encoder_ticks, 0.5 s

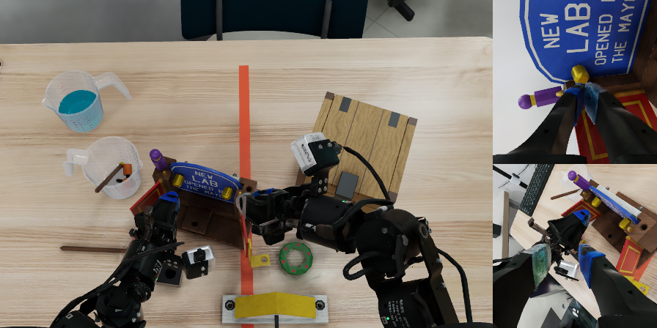R joints -7 18 -11 121 57 0 -62, 246 -2 235, 42 76 -50, 44 -65 -62, 23. L joints 2 -33 48 74 61 28 18, 304 116 100, 94 -27 -22, -21 6 -98, 0. Camera 1 2 865, 43 0 -90, 0 -100 0
1964,2254,1927,3421,2699,2051,1345,23,2068,1678,2599,2894,2743,2372,2254,0

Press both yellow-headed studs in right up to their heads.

1964,2254,1927,3421,2699,2051,1345,23,2044,1695,2599,2870,2734,2363,2241,0
